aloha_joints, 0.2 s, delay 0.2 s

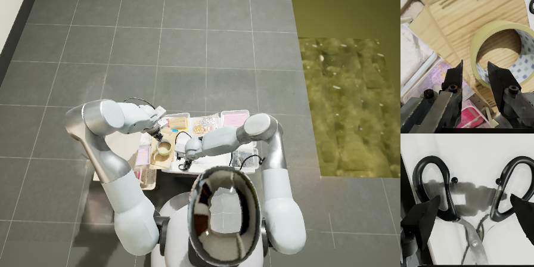R joints 27 91 -102 87 102 -37 12, 348 120 13, 4 17 -98, 98 -20 0, 72. L joints -68 -70 145 -101 -122 25 11, 430 276 152, 0 0 -100, -64 -77 0, 26. Camera 43 46 1288, 35 0 -94, 3 -100 1
[-1.194, -1.216, 2.526, -1.768, -2.123, 0.445, 0.184, 0.28, 0.479, 1.593, -1.773, 1.520, 1.783, -0.647, 0.215, 0.78]

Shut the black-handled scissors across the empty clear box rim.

[-1.264, -1.241, 2.558, -1.794, -2.132, 0.457, 0.227, 0.28, 0.476, 1.594, -1.773, 1.520, 1.783, -0.646, 0.216, 0.78]
